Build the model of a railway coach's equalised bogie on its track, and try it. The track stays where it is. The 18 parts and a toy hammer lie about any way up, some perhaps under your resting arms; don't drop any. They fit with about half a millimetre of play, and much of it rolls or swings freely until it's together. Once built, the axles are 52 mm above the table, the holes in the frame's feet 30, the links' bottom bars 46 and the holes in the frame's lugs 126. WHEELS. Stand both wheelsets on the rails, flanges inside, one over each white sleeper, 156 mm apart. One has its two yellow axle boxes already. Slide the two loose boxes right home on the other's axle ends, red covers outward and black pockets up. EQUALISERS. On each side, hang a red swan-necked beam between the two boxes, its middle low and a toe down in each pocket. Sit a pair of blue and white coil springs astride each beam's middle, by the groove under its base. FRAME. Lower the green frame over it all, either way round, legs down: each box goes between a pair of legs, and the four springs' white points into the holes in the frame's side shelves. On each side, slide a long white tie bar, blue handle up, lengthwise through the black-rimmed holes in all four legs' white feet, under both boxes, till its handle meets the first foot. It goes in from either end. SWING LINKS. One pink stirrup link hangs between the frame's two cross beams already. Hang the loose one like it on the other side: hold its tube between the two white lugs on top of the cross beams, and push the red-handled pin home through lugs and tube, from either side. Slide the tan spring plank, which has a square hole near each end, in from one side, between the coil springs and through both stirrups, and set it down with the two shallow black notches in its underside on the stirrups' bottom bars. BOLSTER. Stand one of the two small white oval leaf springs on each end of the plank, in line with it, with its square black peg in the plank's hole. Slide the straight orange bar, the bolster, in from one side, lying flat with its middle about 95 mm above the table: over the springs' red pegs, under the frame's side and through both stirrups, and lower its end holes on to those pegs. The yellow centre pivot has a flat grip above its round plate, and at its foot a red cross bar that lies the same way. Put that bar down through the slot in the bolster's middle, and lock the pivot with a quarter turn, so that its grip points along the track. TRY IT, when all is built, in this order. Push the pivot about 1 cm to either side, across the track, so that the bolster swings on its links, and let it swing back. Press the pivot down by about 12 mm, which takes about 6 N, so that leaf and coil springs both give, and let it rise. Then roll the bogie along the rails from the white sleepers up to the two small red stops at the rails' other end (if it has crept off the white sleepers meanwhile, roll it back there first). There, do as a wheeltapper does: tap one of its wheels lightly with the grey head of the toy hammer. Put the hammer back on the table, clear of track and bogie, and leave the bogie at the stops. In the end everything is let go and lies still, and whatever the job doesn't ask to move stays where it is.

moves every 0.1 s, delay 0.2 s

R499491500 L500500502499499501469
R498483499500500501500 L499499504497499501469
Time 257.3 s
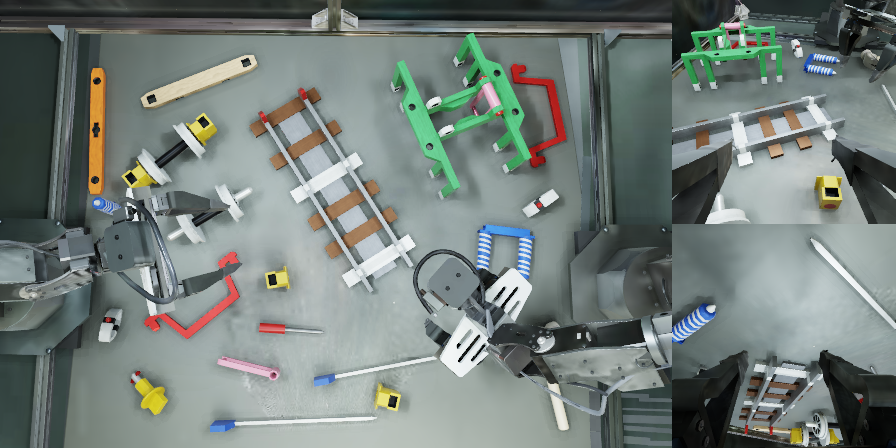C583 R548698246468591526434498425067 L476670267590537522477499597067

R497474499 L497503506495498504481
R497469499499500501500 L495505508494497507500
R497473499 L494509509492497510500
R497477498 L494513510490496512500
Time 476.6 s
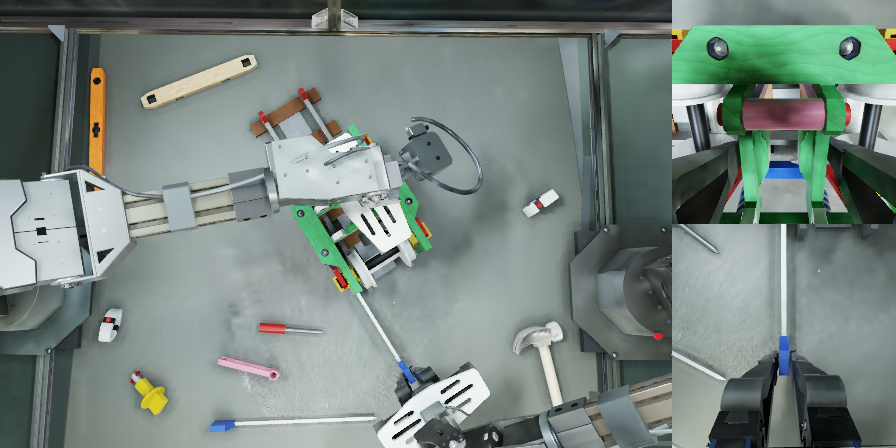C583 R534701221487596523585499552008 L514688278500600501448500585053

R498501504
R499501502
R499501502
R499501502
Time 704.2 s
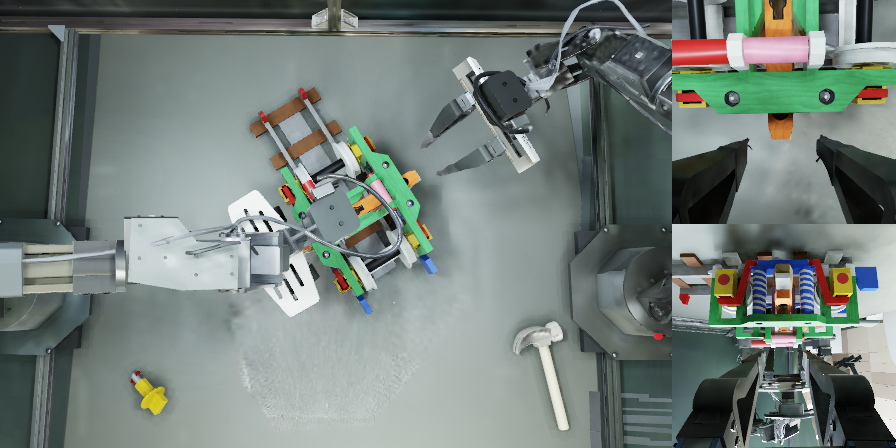C583 R539672292426551455551499414034 L492684263519597514450497587045

L498491495501504500500
L498491495501504500500
L499492497
L500494498
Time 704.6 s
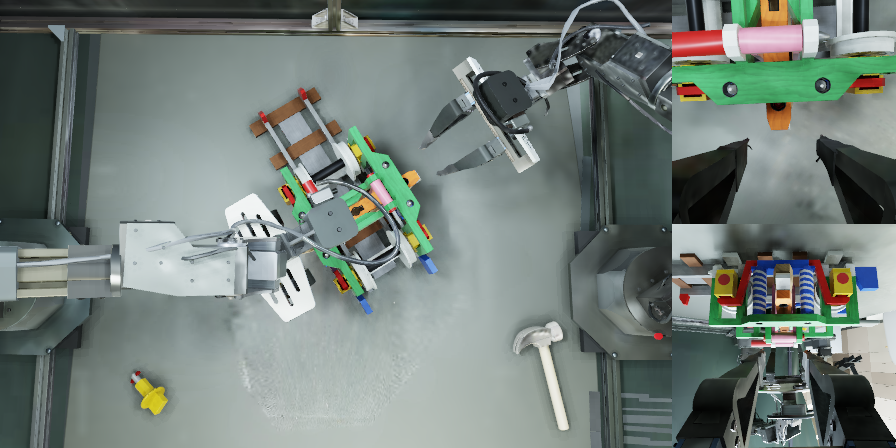C583 R539672292426551455551499414034 L491683262518597515453496588045

L500494500
L500494499
L500495500
L500496499
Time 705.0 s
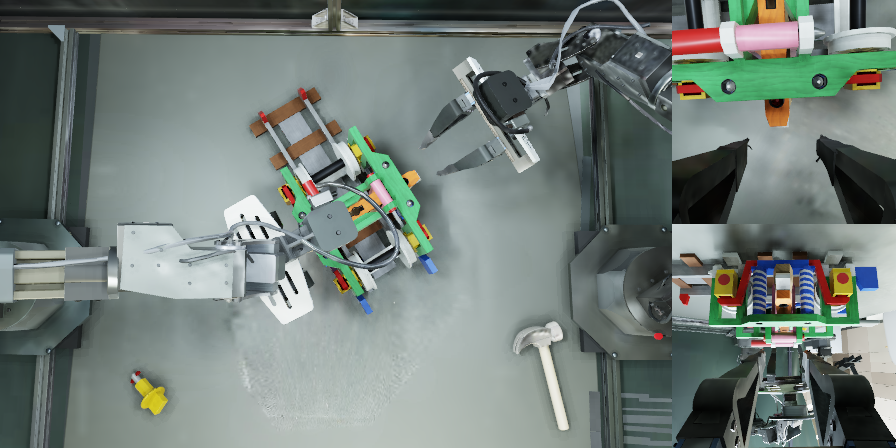C583 R539672292426551455551499414034 L491682262519597515453496588045

L501497499
hold
hold
hold
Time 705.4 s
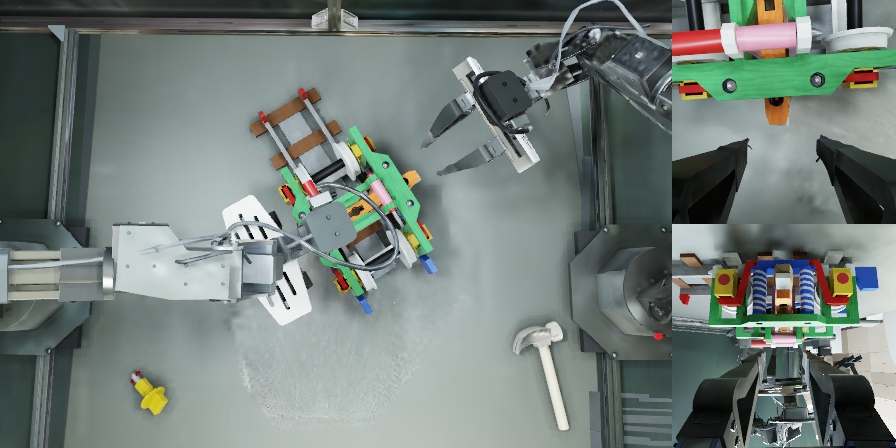C583 R539672292426551455551499414034 L491681261519597515454496589045

hold
L499501495500501501500
L495506479500507505500
L487513459501514511500
L478521439501521517500
L466528426503527522500
L454529422505531525500
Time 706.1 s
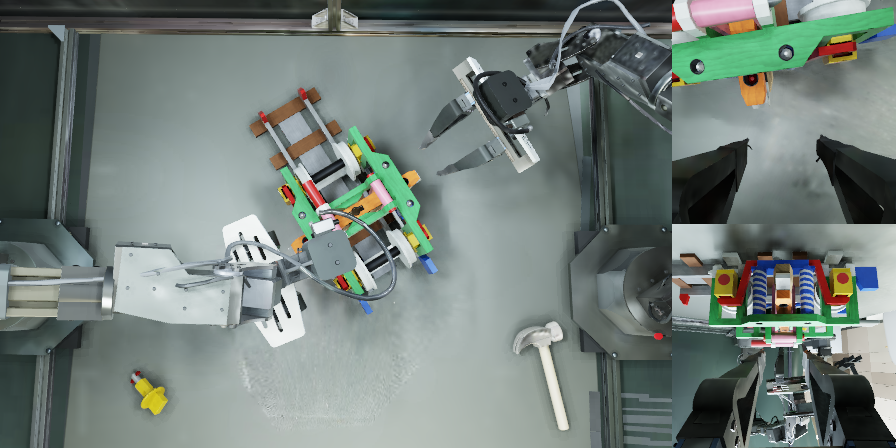C583 R539672292426551455551499414034 L487683250512598514468491594045

L443527424507533527500
L435525431510534528500
L432521443512532527500
L433517455512529524500
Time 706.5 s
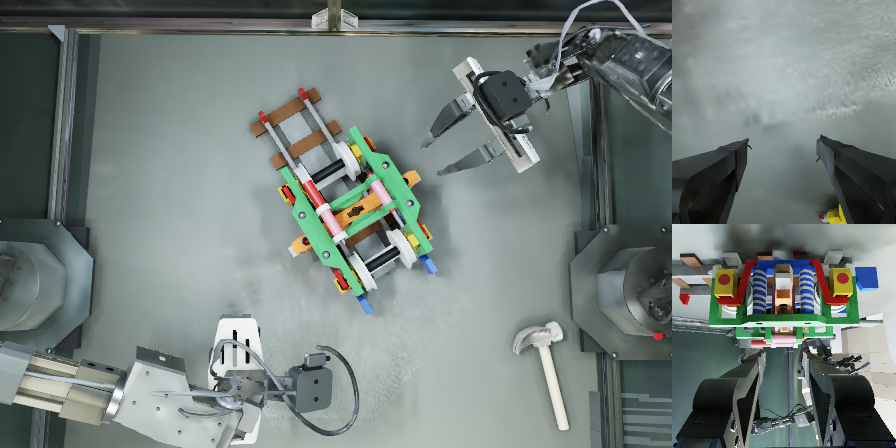C583 R539672292426551455551499414034 L466691220488596524519479596045

L441513467512525520500
L452510480511519516500
L467508492509511512500
L482506500506505507500
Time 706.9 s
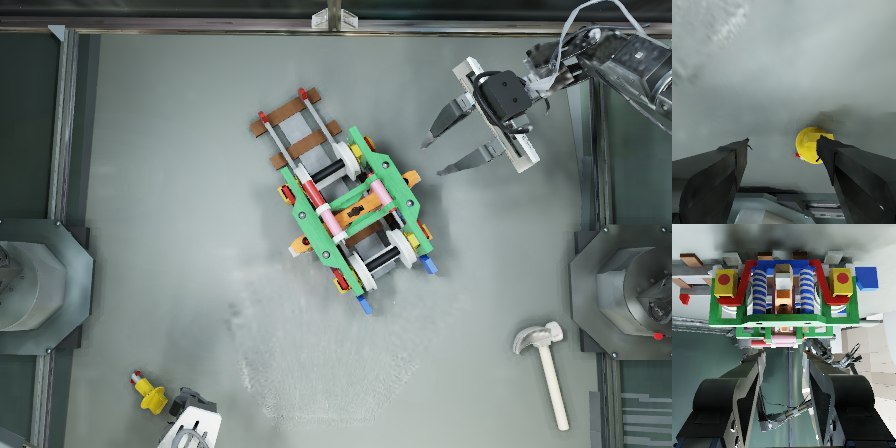C583 R539672292426551455551499414034 L449694207480590539549475583045

L491506505504500504500
L494506505503499503500
L494506505503499503500
L495506506503499503500
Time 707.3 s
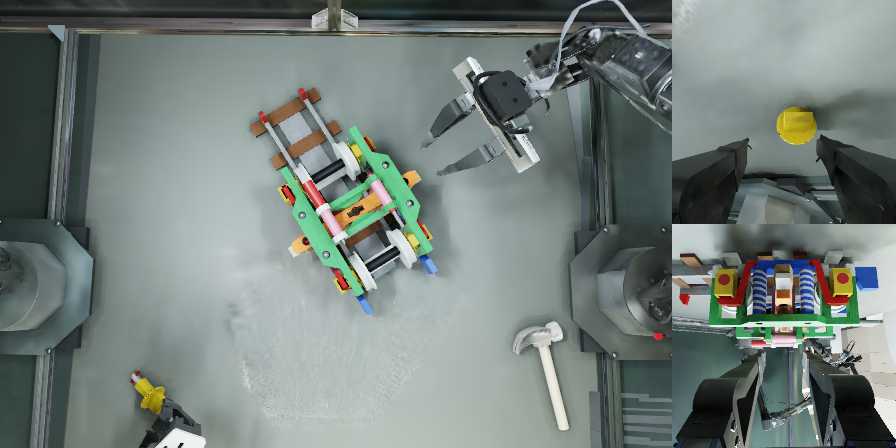C583 R539672292426551455551499414034 L446694206478588542554475580045

L495506506503499503500
L496504504
L498503502
hold
hold
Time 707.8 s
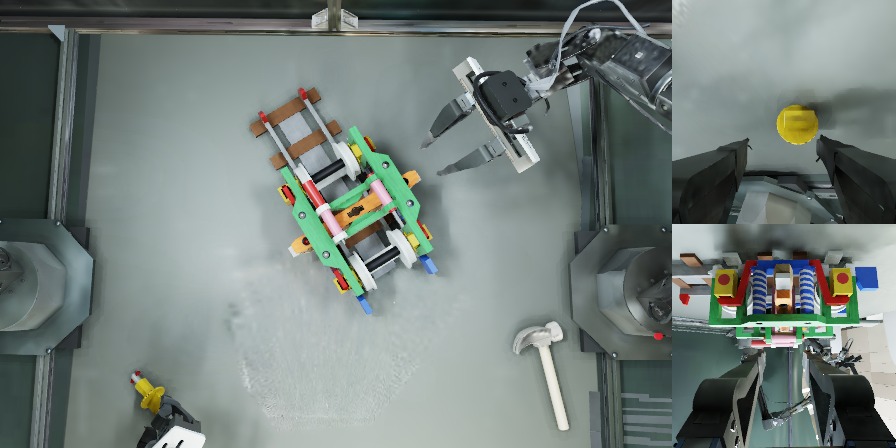C583 R539672292426551455551499414034 L445695207476587544554474580045

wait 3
L497505498500501501500
L495509497501503502500
L494513497501503502500
L493514497500504502500
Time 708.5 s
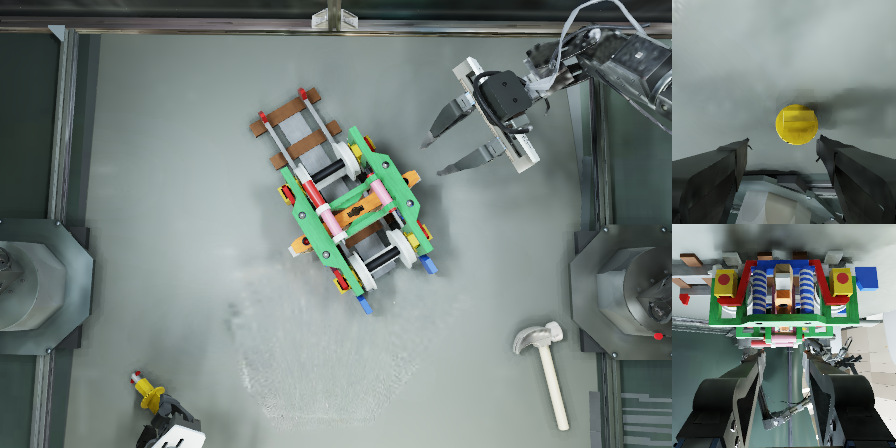C583 R539672292426551455551499414034 L444697207475585545555474579045

L495513499500503502500
L497511500
L499509501
L499509502
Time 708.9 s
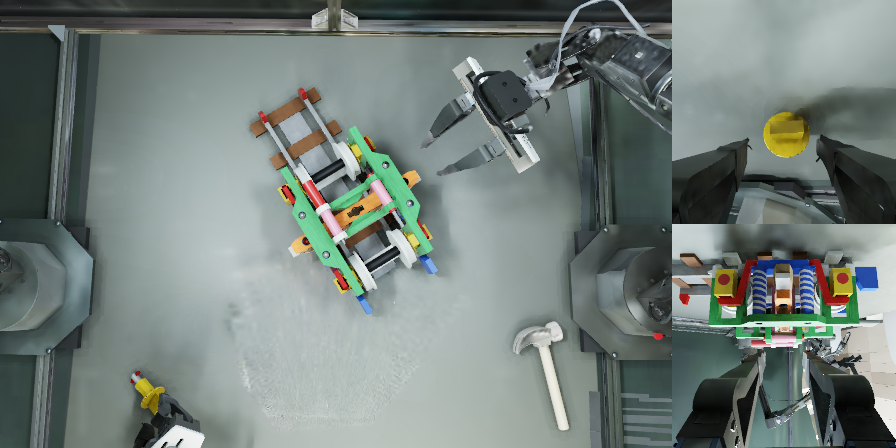C583 R539672292426551455551499414034 L442701207474585546558475578045

L500508502
L500508503
L501507503
L501504502
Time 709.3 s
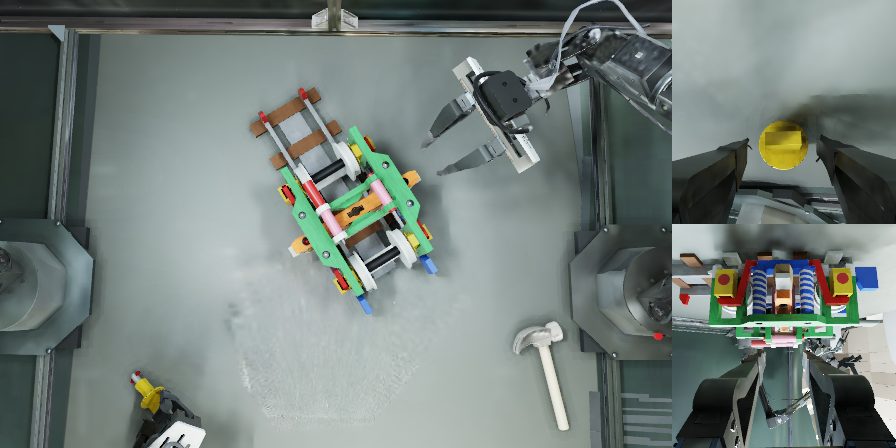C583 R539672292426551455551499414034 L442704208474585546558475577045

L501502502
hold
hold
L501500501500500500460
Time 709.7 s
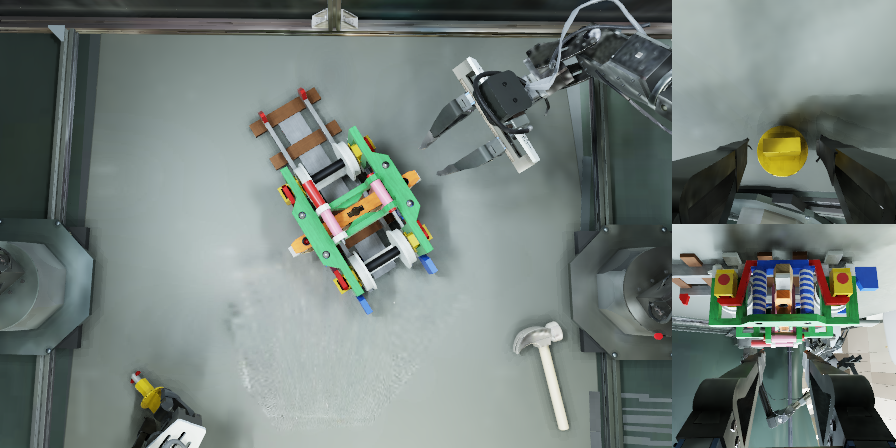C583 R539672292426551455551499414035 L442705208475585547559475577045

L500501501500500500460
L501500501500500500469
L500500501500500500475
L500501500500500500475
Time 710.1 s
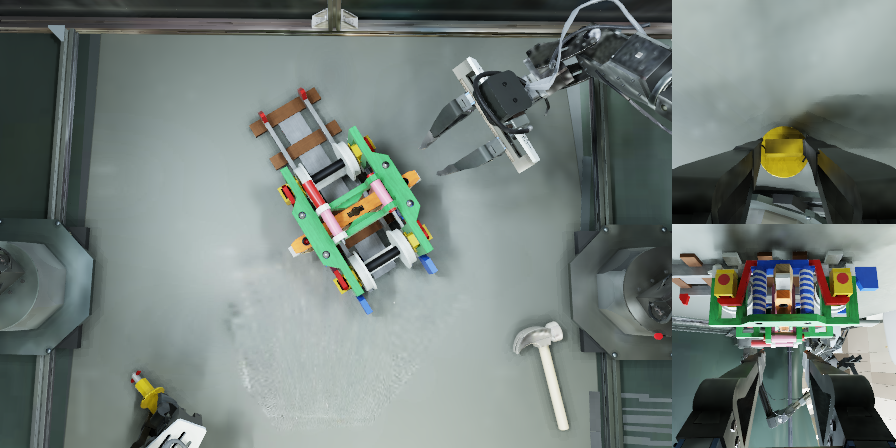C583 R539672292426551455551499414035 L442705208475585547559475577025

L500500501500500500475
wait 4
L503489497499500498490
L506479494497500497490
L506463497497500497490
L507451498496501496490
L512444507494502495490
L517441513491503494490
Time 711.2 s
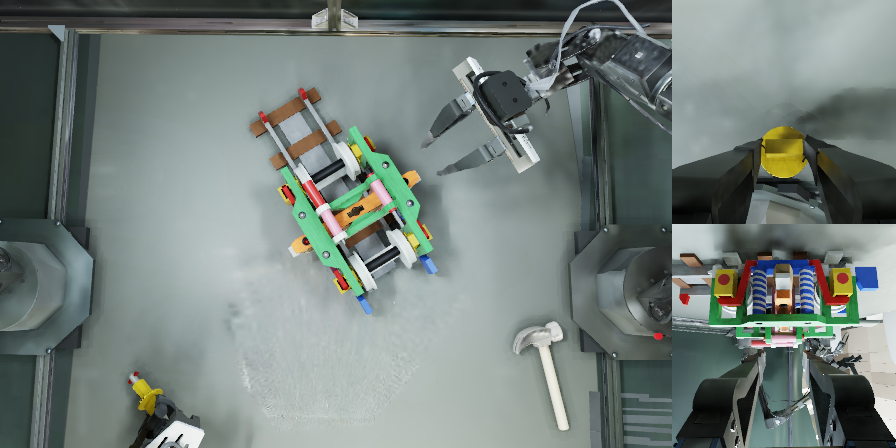C583 R539672292426551455551499414035 L443694209477586545559476577025

L527443522488504491490
L532448528486505489490
L533458528486505488490
L531467525487505488490
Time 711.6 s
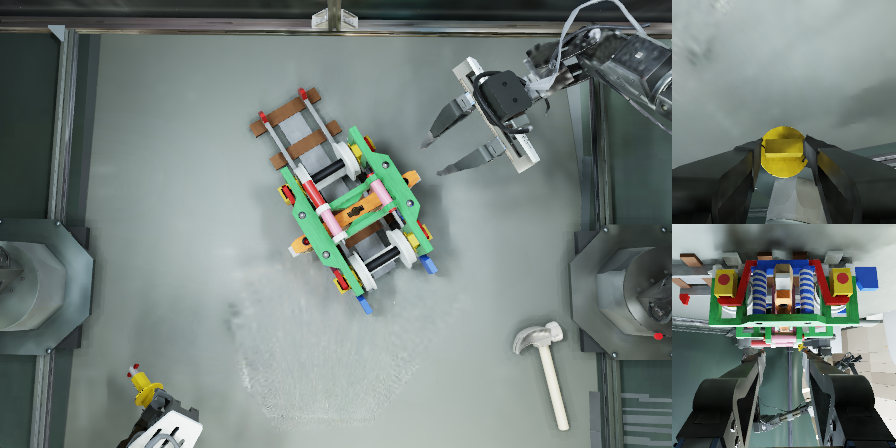C583 R539672292426551455551499414035 L450679216484592536562480576025

L529472522487505489490
L520479512491503492490
L520481513491503492490
L524479515489505491490
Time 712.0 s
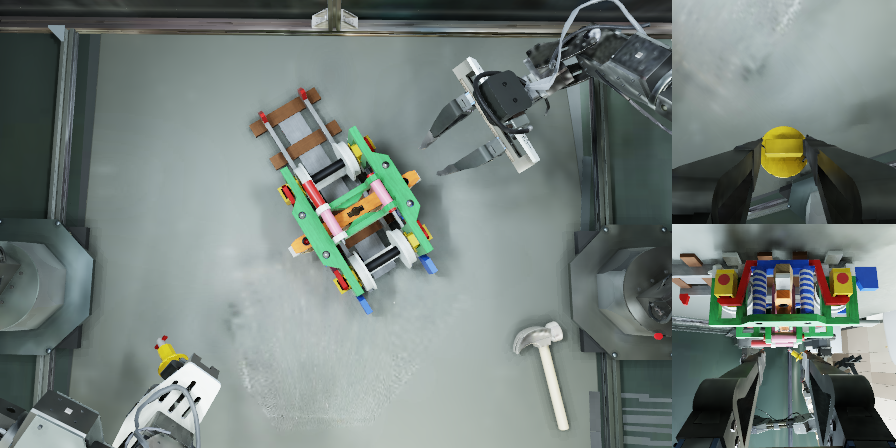C583 R539672292426551455551499414035 L460670227496597524564484575025

L529475521487505489490
L521481514491502492490
L521482513491503492490
L525480514489506491490
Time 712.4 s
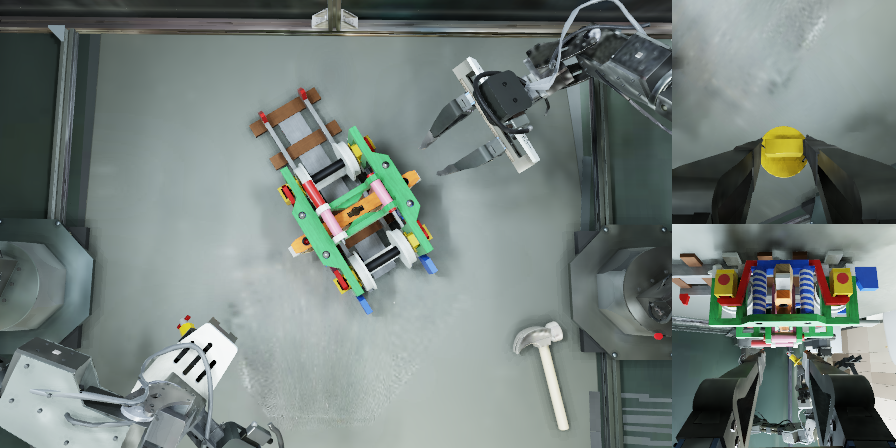C583 R539672292426551455551499414035 L466666234503599514566487574025

L530476521488505489490
L532478524487504489490
L533480523487504489490
L532482521487504490490
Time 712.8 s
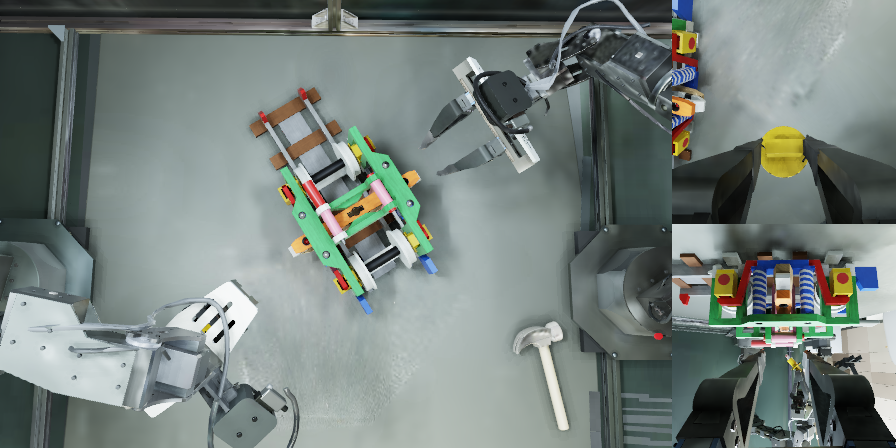C583 R539672292426551455551499414035 L475661243513599499571491570025

L533483522487505490490
L534483523487505490490
L533482522487505490490
L533484521487505490490
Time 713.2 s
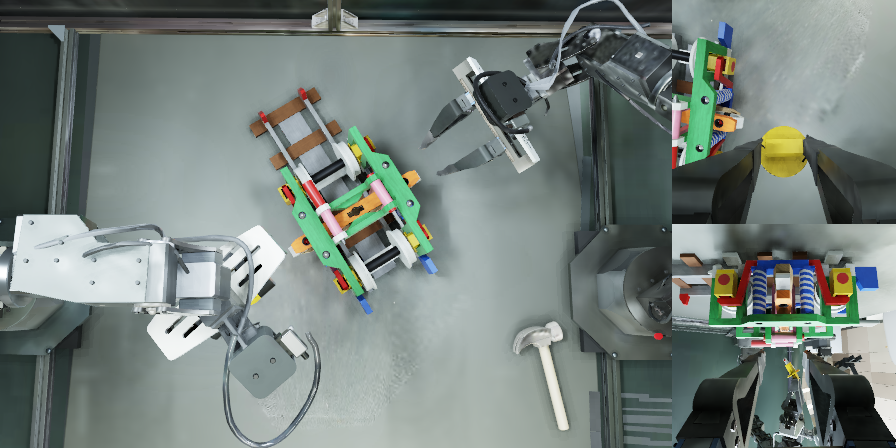C583 R539672292426551455551499414035 L485657252521596484575494566025

L533484522487506490490
L532484521487505490490
L532485522487505490490
L533486523486506490490
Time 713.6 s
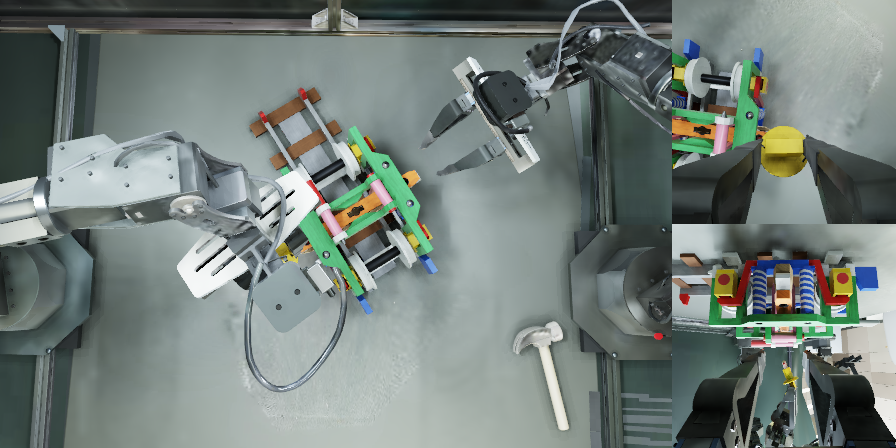C583 R539672292426551455551499414035 L495654262529591469578496562025

L531487521487506490490
L531493522487506490490
L532497522487506489490
L529499519488505490490
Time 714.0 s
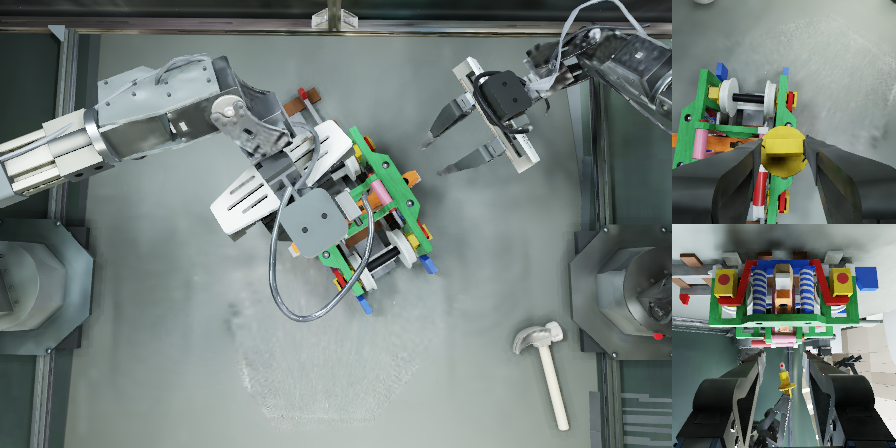C583 R539672292426551455551499414035 L505655271534582454582498557025

L525506515490504491490
L520511510492503492490
L518513507493503493490
L513504503496502495490
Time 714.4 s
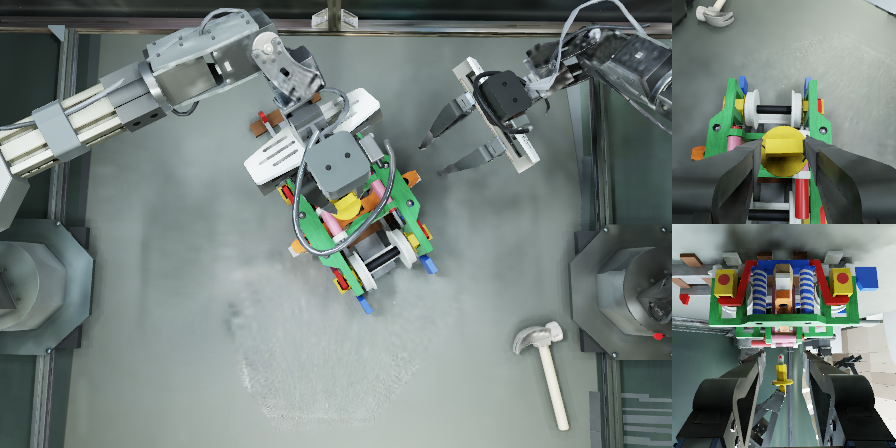C583 R539672292426551455551499414035 L511660277536575445584499554025

L509503500497501496490
L507502498498501496490
L506504497498501497490
L505505496498501498490
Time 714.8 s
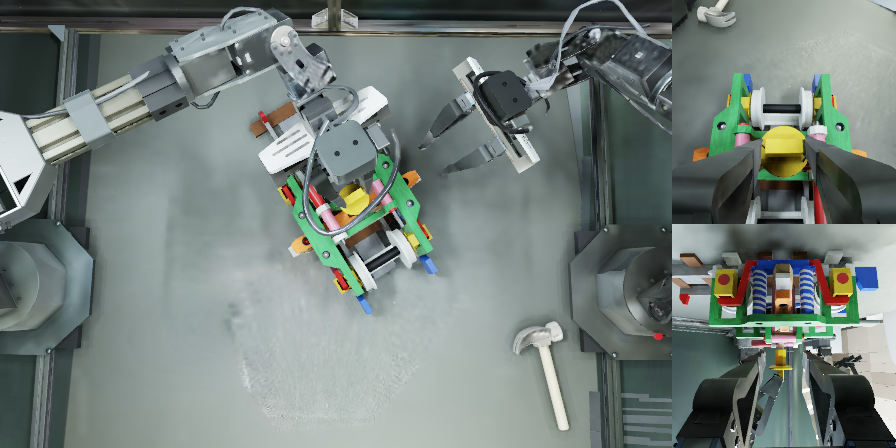C583 R539672292426551455551499414035 L513665279537573442585499553025

L504504496498500498490
L504502496498500497490
L503502496498501497490
L504501496498501497490
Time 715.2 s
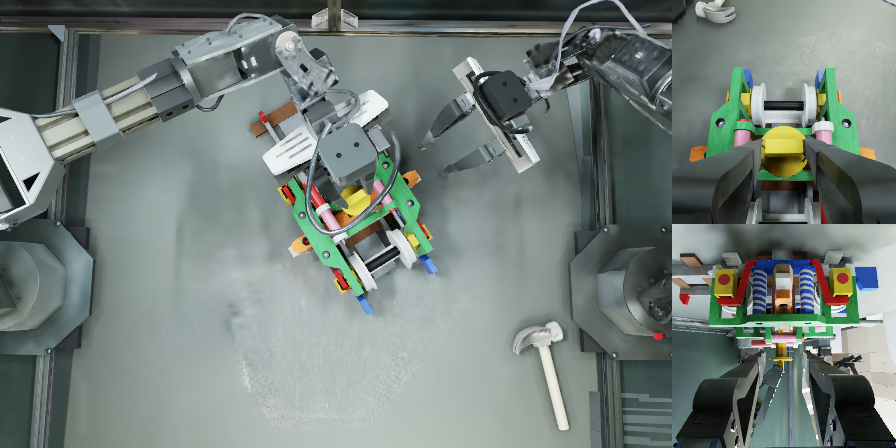C583 R539672292426551455551499414035 L513669279537572442585499553025

L504501496
L504499496
L504496496
L504494496
